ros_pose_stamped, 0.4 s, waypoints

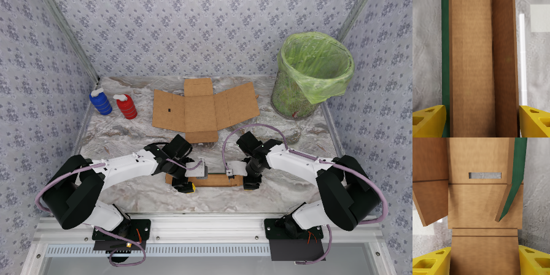R 184 -152 20, -1 16 -99, 100 -2 -1, 49. L 175 54 36, -5 -48 -88, -100 3 4, 60. Camera -112 -1 853, 50 0 -87, 0 -100 -1
right_pose: {position: {x: 0.1843, y: -0.1523, z: 0.0200}, orientation: {x: -0.711, y: -0.698, z: -0.054, w: 0.062}}
right_gripper: {position: 0.0487}
left_pose: {position: {x: 0.1749, y: 0.0541, z: 0.0356}, orientation: {x: 0.680, y: -0.690, z: 0.159, w: 0.190}}
left_gripper: {position: 0.0595}

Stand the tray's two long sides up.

right_pose: {position: {x: 0.1833, y: -0.1515, z: 0.0199}, orientation: {x: -0.711, y: -0.699, z: -0.055, w: 0.061}}
right_gripper: {position: 0.0363}
left_pose: {position: {x: 0.1872, y: 0.0500, z: 0.0373}, orientation: {x: 0.680, y: -0.689, z: 0.175, w: 0.180}}
left_gripper: {position: 0.0580}
